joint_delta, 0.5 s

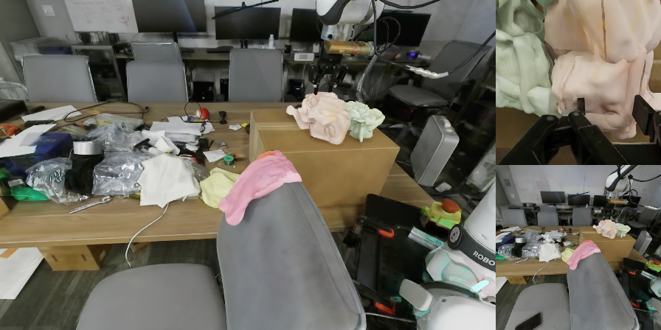R joints -16 11 -26 -110 6 121 11, 459 -389 384, 1 0 -100, 82 57 1, 50. Camera 303 507 665, 37 -73 -58, -88 -47 3

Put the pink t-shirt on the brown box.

R518420512555453371514499
